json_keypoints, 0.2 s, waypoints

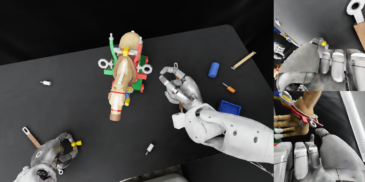R 488 -95 199, 52 80 28, -80 34 50, 16, tips -38 -88 192, -35 -109 191, -18 -80 94, 2 -81 88, 23 -81 82. L 349 267 10, 10 -40 -91, 89 44 -10, 17, tips -37 87 192, -38 114 194, -17 77 97, 3 78 91, 24 78 85. Camera 265 36 727, 33 -7 -94, -21 -98 0
{"right": {"points": [424.9, -191.7, 165.1, 502.0, -101.3, 190.0, 473.2, -88.9, 207.9], "thumb": [-37.7, -87.8, 191.6], "index": [-35.0, -108.7, 191.4], "middle": [-18.3, -79.7, 93.9], "ring": [1.8, -80.6, 87.8], "little": [22.9, -81.2, 81.8]}, "left": {"points": [337.4, 315.5, 119.7, 365.6, 275.5, 8.6, 332.9, 259.2, 12.2], "thumb": [-37.3, 87.1, 191.6], "index": [-38.1, 113.8, 193.7], "middle": [-17.2, 77.3, 97.4], "ring": [2.6, 77.6, 91.5], "little": [24.1, 78.3, 85.1]}}

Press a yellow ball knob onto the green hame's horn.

{"right": {"points": [425.0, -192.0, 165.5, 503.3, -102.0, 189.2, 472.3, -88.7, 208.8], "thumb": [-37.5, -88.3, 191.3], "index": [-34.9, -108.2, 191.2], "little": [23.0, -81.1, 81.9]}, "left": {"points": [337.4, 315.3, 165.4, 358.3, 271.9, 55.0, 340.5, 263.1, 56.9], "little": [24.0, 78.4, 85.0]}}
